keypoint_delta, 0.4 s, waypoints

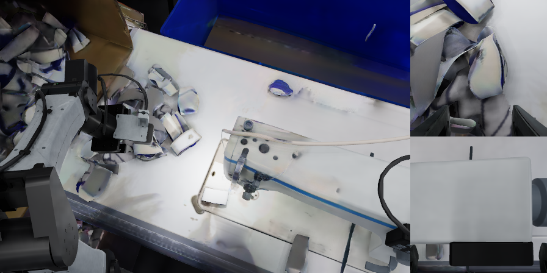R 362 503 104, 16 89 44, 94 0 -35, 98. L -178 722 341, 33 93 15, -6 18 -98, 51. Camera 812, 0 90 43, 100 0 0

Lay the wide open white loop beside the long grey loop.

R500500500496500501504500498 L504508502511496500515497491
